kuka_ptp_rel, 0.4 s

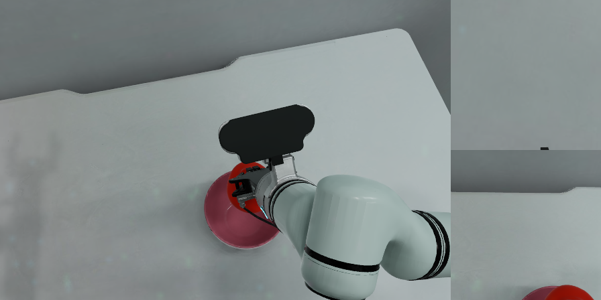R joints 43 115 -126 -119 10 111 67, 350 -88 203, 55 2 -84, 3 -100 -1, 3. L joints -14 -119 78 31 11 62 -33, 508 302 259, 96 -15 22, -19 -97 17, 62. Camera 116 13 811, 42 -10 -90, -24 -97 0

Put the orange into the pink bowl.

R: PTP_REL {A1 1.85, A2 0.04, A3 -2.02, A4 -0.52, A5 1.08, A6 1.19, A7 2.88}
R: GRIP(0.0)
